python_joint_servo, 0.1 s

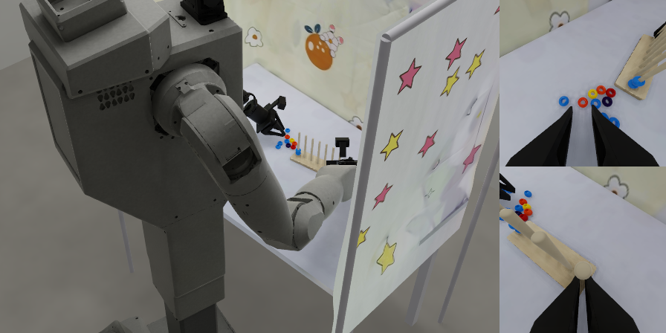R joints -22 -4 39 53 2 -16 29, 617 110 29, 38 64 -67, 86 -52 -1, 7. L joints 2 40 -24 -70 25 10 24, 565 365 33, 63 -39 -67, -53 -85 0, 29. Torso joints -135. Base. Camera -471 -1095 1563, 38 62 -69, 85 -53 0
right.servo_j([-0.377, -0.076, 0.679, 0.926, 0.039, -0.273, 0.499])
right.gripper.move(0.007)
left.servo_j([0.041, 0.706, -0.417, -1.225, 0.438, 0.183, 0.422])
left.gripper.move(0.029)
torso.move(-0.135)
base.move(0.000, 0.000, 0.000)

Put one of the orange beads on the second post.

right.servo_j([-0.376, -0.076, 0.682, 0.926, 0.040, -0.284, 0.502])
right.gripper.move(0.003)
left.servo_j([0.042, 0.705, -0.418, -1.222, 0.437, 0.178, 0.422])
left.gripper.move(0.030)
